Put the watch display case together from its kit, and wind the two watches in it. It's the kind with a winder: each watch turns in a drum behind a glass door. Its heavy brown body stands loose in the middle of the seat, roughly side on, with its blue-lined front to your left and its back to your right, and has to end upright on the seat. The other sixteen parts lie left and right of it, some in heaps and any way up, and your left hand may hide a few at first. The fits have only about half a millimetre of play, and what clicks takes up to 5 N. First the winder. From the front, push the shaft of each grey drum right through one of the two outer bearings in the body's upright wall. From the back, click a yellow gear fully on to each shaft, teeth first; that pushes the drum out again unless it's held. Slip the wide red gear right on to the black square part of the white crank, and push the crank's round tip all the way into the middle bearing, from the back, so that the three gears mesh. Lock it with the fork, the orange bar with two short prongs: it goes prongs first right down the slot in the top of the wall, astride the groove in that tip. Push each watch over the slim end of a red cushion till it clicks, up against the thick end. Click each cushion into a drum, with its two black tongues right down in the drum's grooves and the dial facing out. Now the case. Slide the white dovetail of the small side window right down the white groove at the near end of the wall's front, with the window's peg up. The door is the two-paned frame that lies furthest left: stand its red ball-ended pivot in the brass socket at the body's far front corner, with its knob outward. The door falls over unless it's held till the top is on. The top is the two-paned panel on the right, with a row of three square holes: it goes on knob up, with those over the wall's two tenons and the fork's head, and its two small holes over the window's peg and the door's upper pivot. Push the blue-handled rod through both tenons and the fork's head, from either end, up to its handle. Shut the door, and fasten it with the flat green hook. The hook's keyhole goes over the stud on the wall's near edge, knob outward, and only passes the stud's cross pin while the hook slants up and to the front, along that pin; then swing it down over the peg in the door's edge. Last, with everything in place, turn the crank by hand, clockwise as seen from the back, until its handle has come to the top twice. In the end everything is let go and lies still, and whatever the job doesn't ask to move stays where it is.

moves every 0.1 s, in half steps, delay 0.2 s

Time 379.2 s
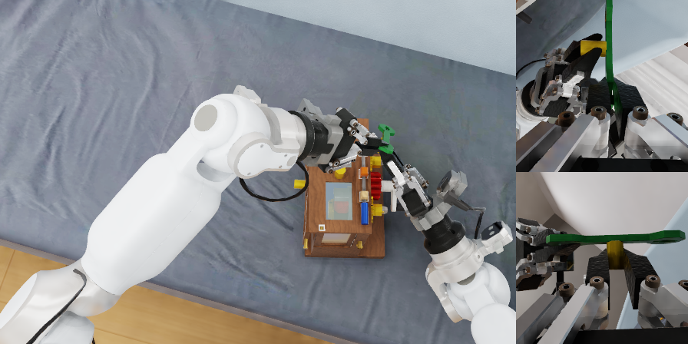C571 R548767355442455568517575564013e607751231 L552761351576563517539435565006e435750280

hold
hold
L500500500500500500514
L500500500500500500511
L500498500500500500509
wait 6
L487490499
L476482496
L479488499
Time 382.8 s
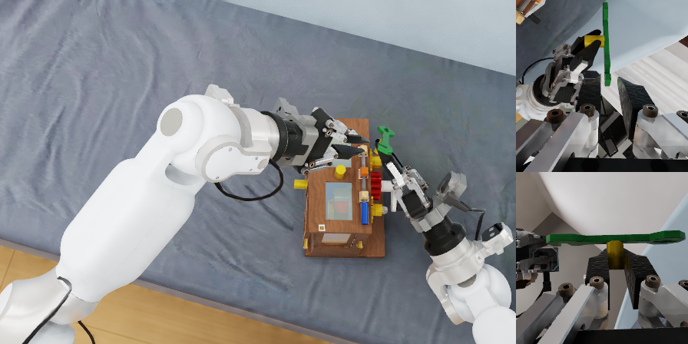C571 R548768353440460569519576561013e611749227 L542756347576562520540431561015e427749274

R479502441485494489490 L479532450517504502500
R479506443483494490490 L479534450517504502500
R478512439480494486490 L477534448525506500500
R480512437480494486490 L475542442523506502500e453488411
R481518441478494485490e534464448 L474544445523506502500e457482410
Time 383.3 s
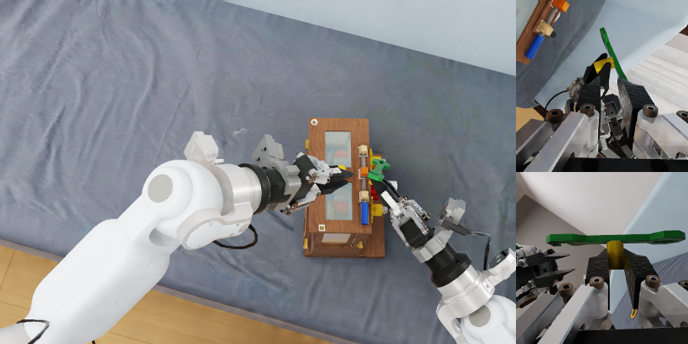C571 R545770342435476572526582550013e622742215 L537763338576558529542422545015e416749259

R478526439475494484490e531462451 L474544447527506501500
R486518454482496488490 L478540454519506501500
R486526454480494486490 L479544456521506503500
R483542449472494480490 L476550461532506502500
R486528460482496486490 L484544463517506502500
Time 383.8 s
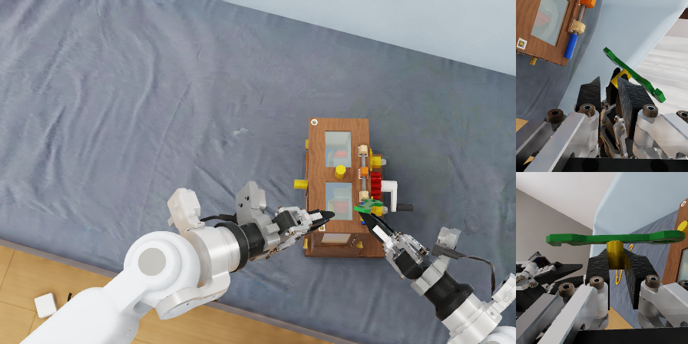C571 R542776329431499572536586536013e630733204 L531773327577551538545414524015e405743239

R484528463482496488490 L484548469517506502500
R487550458473494482490 L480546478532506502500
R487562456470492481490 L474570470532508504500
R489562466472494480490 L477566475532508502500
R491540480482496488490 L484546486517504502500
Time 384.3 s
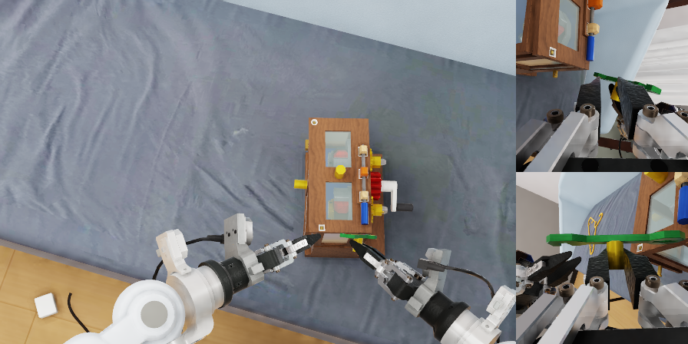C571 R539787319430525566548586519013e635726202 L526783321579540546547412497015e399737229

R490540486485496489490e492512502 L485548489519504503500
R495562487478496485490e488520509 L484546496532506502500
R494542493485498489490 L488546493517504502500
R496532499490498492490 L490544501519504501500
R495542495487496489490 L490544511533506500500
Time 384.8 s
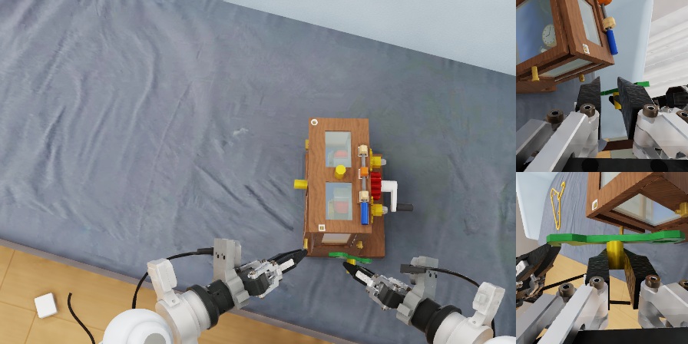C571 R538801314432546557559581505013e635727203 L522794318581530550547416474015e399736227

R495538503487498491490 L486566516536506503500e536536505
R493524514491498496490 L487566524536506503500e545542513
R496512526 L491562537535506501500
R498506532 L495564545536506503500
R497502521 L496560549533504502500
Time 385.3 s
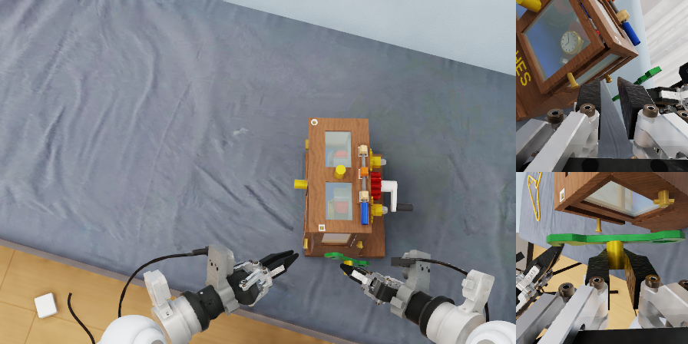C571 R538809316434555551564577499013e633730207 L519806321584515552545428447015e405743229

R498500509 L499552546529504501500
L499534529515502502500
L500526525511502503500
L502522522516504500500
L509520520515502500500
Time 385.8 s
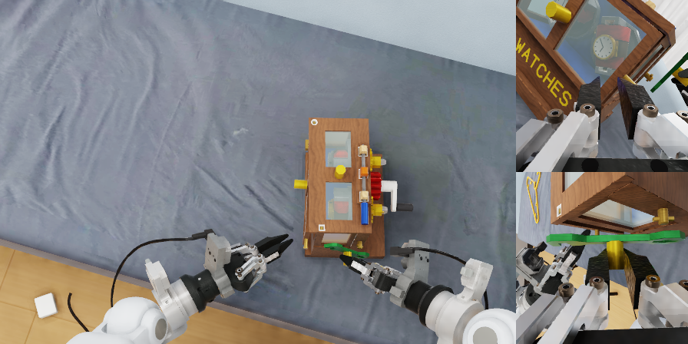C571 R538809319434555551564577499013e632731209 L518817330586504551544444430015e417752238

L516516514508500500500
L524506504
L523502502500498500500
L520498499e516508483
L519494495502494500500e519508477
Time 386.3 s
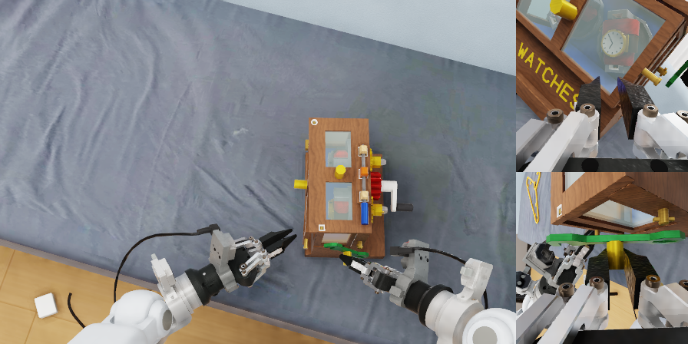C571 R538809319434556551564577499013e632732209 L520821333586501551544450426015e424756242

L516494500501490498500
L514496497500494498500
L514496498500494498500
L516496498500492500500
L516496496
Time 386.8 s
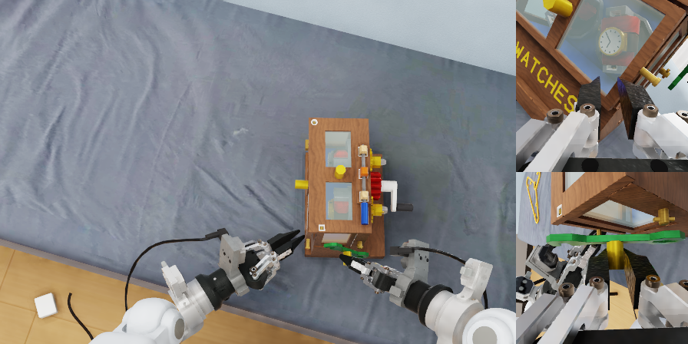C571 R538809319434556551564577499013e632732210 L523821333584501555548450428015e427757239

L510494498e512504489
L504496501e511504493
L502496501
L502496500
L504498499
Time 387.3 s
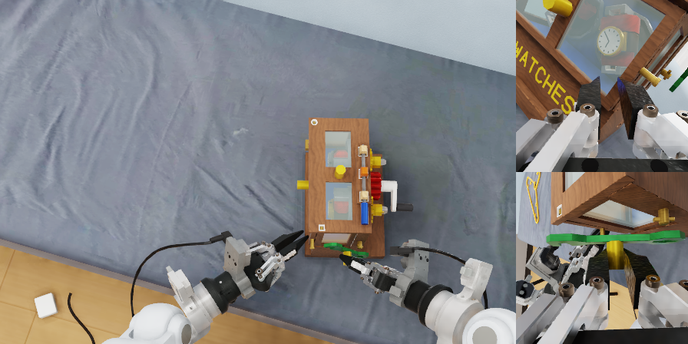C571 R538809319434556551564577499013e632732210 L525821333582501557550450429015e428757236

hold
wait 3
R499502504
R499502511500500498490
R501502510
R500500506
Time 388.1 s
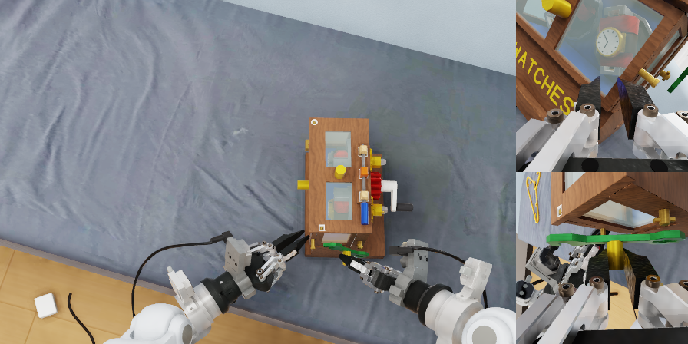C571 R538809319435556551564577499013e632732210 L525821333582501557550450429015e429757236

R502500500
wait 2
R502500501
R500498502
R501498504
R501498506
R502500508
R502500508
R500500508
R501498510
